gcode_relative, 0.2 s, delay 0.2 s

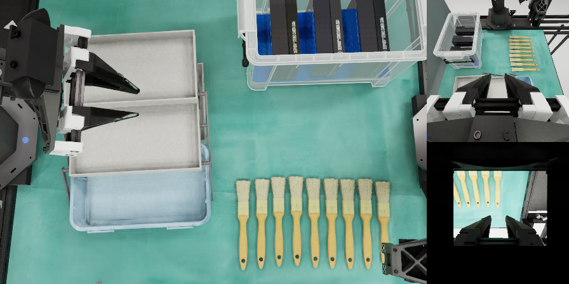R -212 -311 119, 0 0 -100, -3 -100 0, 27. L -3 122 300, 0 -86 -52, -100 0 1, 27. Camera -150 0 799, 18 3 -98, 1 -100 -2

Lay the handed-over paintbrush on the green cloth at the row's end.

M2
